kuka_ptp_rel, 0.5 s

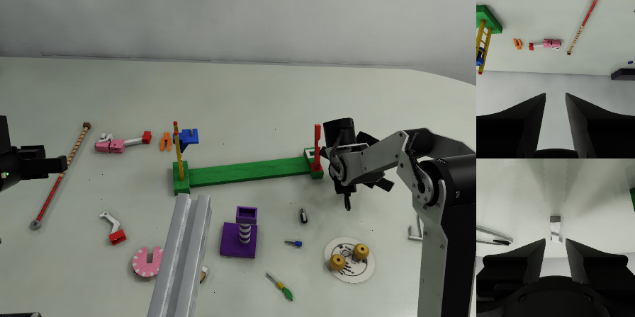R joints 14 120 61 7 34 36, 470 -280 40, 63 -43 -65, 57 82 0, 28. L joints 8 42 45 -38 0 0, 260 325 260, 81 10 -57, -13 99 -1, 24. Camera -122 -37 708, 66 5 -75, 8 -100 0

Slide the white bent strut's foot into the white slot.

R: PTP_REL {A1 -0.10, A2 2.61, A3 -0.52, A4 3.38, A5 -0.08, A6 -0.11}
R: GRIP(28.1)
L: PTP_REL {A1 0.09, A2 -0.04, A3 -0.14, A4 0.03, A5 0.30, A6 0.31}
L: GRIP(25.5)
